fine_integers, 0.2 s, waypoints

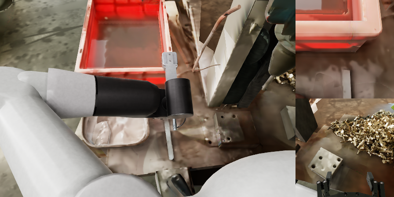R 247 -450 225, 76 27 -59, 33 -94 -1, 69. L 361 126 21, 34 2 -94, 5 -100 0, 22. Camera 2 201 705, 53 -2 -85, -2 -100 1
24745,-45039,22478,-26300,-4324,-13311,6940,36085,12585,2080,-30855,-702,-5392,2231

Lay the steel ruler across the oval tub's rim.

24745,-45039,22478,-26300,-4324,-13311,6940,36256,12710,1952,-30868,-626,-5441,2252
